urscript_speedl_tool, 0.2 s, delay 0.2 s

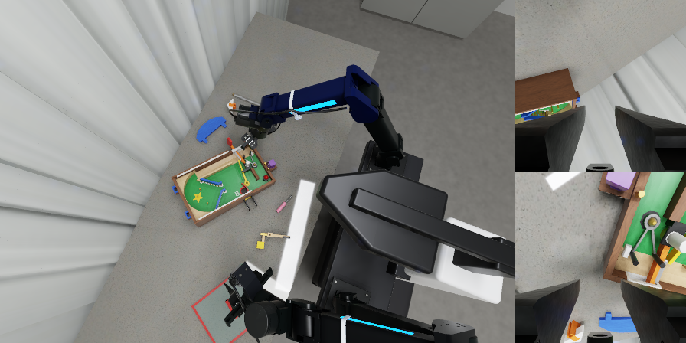R -2 870 379, -16 98 9, -70 -4 -72, 47. L -69 744 -105, -71 64 30, -65 -44 -62, 30. Camera 962, 0 96 28, 100 0 0

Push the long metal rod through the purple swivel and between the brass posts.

speedl(in_tool([-0.040, -0.258, 0.032, -0.01, 0.06, -0.49]), a=5) # right
rq_move(143) # right
speedl(in_tool([0.000, 0.000, 0.000, 0.00, 0.00, 0.00]), a=5) # left
rq_move(164) # left
